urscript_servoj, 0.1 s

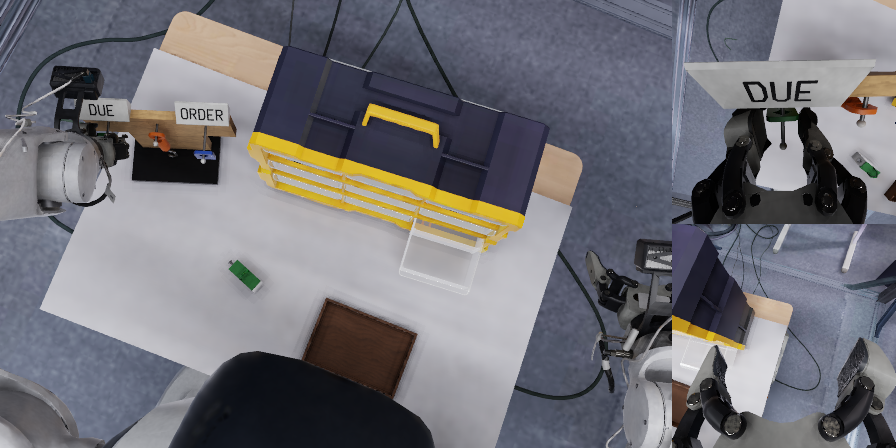R joints -96 -46 102 -118 -42 -4 49, 459 -337 321, 80 23 -56, 28 -96 0, 120. L joints -26 -32 75 -102 -51 22 6, 374 438 161, 39 12 -91, 31 -95 1, 32. Camera 204 -8 1376, 14 5 -99, 36 -93 0
servoj([-1.6792, -0.7958, 1.7883, -2.0675, -0.7400, -0.0734, 0.8466]) # right
rq_move(0) # right
servoj([-0.4511, -0.5590, 1.3073, -1.7864, -0.8867, 0.3831, 0.1095]) # left
rq_move(188) # left

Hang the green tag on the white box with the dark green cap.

servoj([-0.4583, -0.5551, 1.3137, -1.8059, -0.8835, 0.4016, 0.1207]) # left
rq_move(255) # left
